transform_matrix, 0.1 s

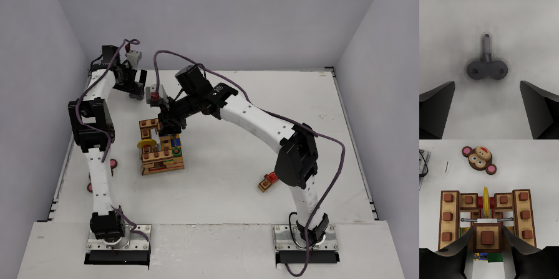R 290 163 226, -14 85 -51, 99 17 1, 31. L 586 335 59, 56 -18 -81, -32 -95 -1, 89. Camera -167 21 965, 49 -1 -87, 0 -100 1
right matrix: -0.091 0.985 -0.143 0.290 0.498 0.170 0.850 0.163 0.862 0.006 -0.506 0.226; gripper: 0.031
left matrix: 0.763 -0.318 0.562 0.586 -0.260 -0.948 -0.184 0.335 0.591 -0.006 -0.806 0.059; gripper: 0.089

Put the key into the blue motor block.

right matrix: -0.092 0.985 -0.146 0.290 0.498 0.173 0.850 0.163 0.862 0.006 -0.506 0.226; gripper: 0.000
left matrix: 0.766 -0.318 0.558 0.586 -0.261 -0.948 -0.180 0.336 0.587 -0.008 -0.810 0.057
